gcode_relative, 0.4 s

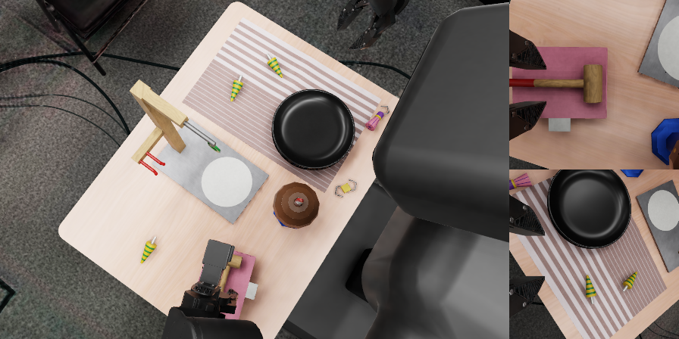R 267 -370 202, 21 37 -91, 87 -50 0, 50. L 185 258 116, -1 -13 -99, -95 -32 5, 40. Camera 162 154 1058, 12 -17 -98, -83 -56 0

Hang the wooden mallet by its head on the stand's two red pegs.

T1 G91 G1 X0.0 Y0.0 Z0.0 A0.0 B0.0 C0.0 S49.6
T2 G91 G1 X2.7 Y-7.1 Z-34.6 A6.2 B1.7 C-0.4 S39.8
